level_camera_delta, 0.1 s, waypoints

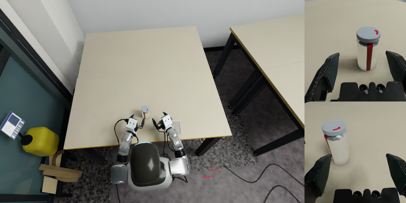R 19 990 464, -51 15 85, 86 2 51, 81. L -113 982 453, 34 15 93, 94 0 -34, 71. Camera 1099, -2 86 50, 100 2 0

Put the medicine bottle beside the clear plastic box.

R475516504499498499501 L452494499499492499502
